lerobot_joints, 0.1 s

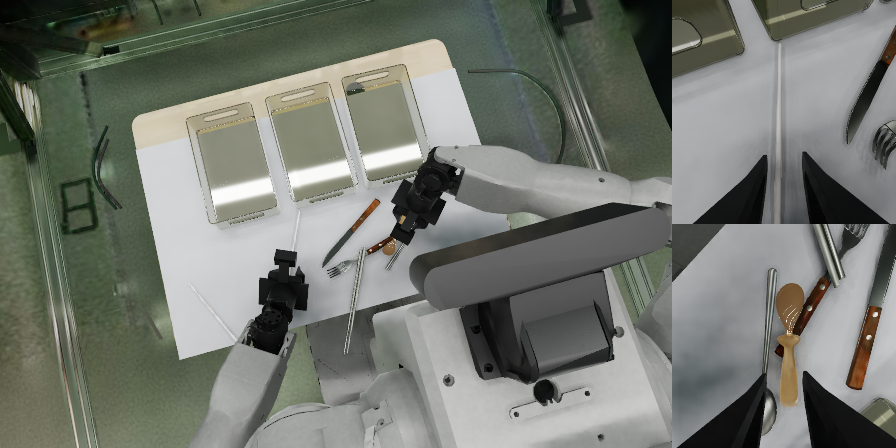R joints -24 -44 64 114 28 -12 79, 312 -57 50, -25 24 -94, 70 72 0, 33. L joints -44 46 -13 -127 34 30 -14, 274 222 34, 58 -25 -77, -39 -92 1, 30. Camera 144 148 1124, 19 -5 -98, -26 -97 0
{"right_j1.pos": -24.2, "right_j2.pos": -44.4, "right_j3.pos": 63.9, "right_j4.pos": 113.5, "right_j5.pos": 27.8, "right_j6.pos": -12.2, "right_j7.pos": 79.3, "right_grip.pos": 36, "left_j1.pos": -43.6, "left_j2.pos": 46.2, "left_j3.pos": -12.6, "left_j4.pos": -127.3, "left_j5.pos": 34.0, "left_j6.pos": 30.4, "left_j7.pos": -14.0, "left_grip.pos": 33}

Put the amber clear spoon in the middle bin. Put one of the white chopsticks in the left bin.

{"right_j1.pos": -25.1, "right_j2.pos": -44.5, "right_j3.pos": 65.4, "right_j4.pos": 113.1, "right_j5.pos": 27.4, "right_j6.pos": -12.3, "right_j7.pos": 78.3, "right_grip.pos": 37, "left_j1.pos": -42.0, "left_j2.pos": 46.1, "left_j3.pos": -13.4, "left_j4.pos": -126.4, "left_j5.pos": 33.6, "left_j6.pos": 30.3, "left_j7.pos": -14.2, "left_grip.pos": 34}
